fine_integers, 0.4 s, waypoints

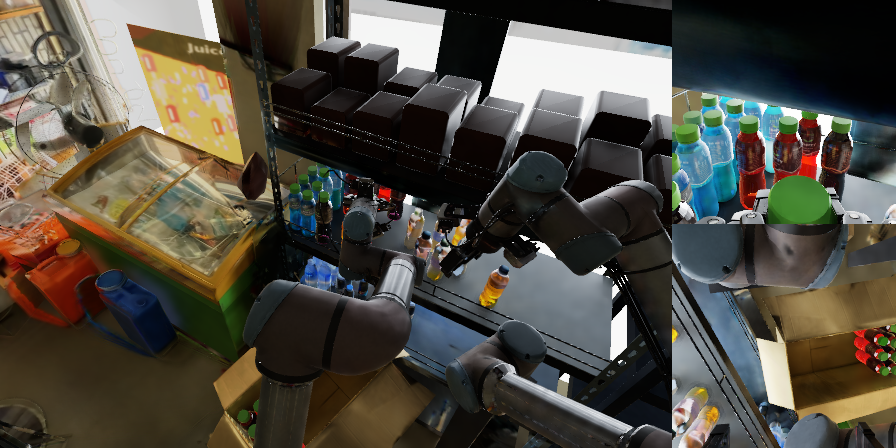R 171 -201 434, 26 -5 -96, 12 99 -1, 88. L 577 -319 316, 58 -69 -44, -77 -64 -1, 41. Camera -67 361 1055, 56 -48 -67, -65 -76 0
17136,-20099,43450,1764,28659,-422,8751,57719,-31899,31644,21196,-10074,13317,4120

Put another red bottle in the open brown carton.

17143,-20098,43459,1767,28647,-427,8760,58696,-20796,30211,23426,-7193,14390,168
